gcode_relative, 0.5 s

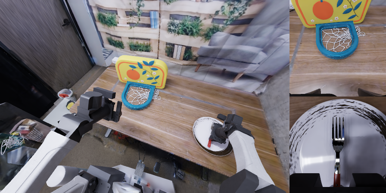R 457 -342 40, 30 -4 -95, -18 -98 -1, 12. L 340 246 240, 76 -2 -65, 0 -100 2, 74. Camera 150 1 750, 55 20 -81, 34 -94 0

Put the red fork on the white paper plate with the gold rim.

T1 G91 G1 X0.9 Y0.0 Z-0.2 A0.2 B0.3 C0.1 S0.0
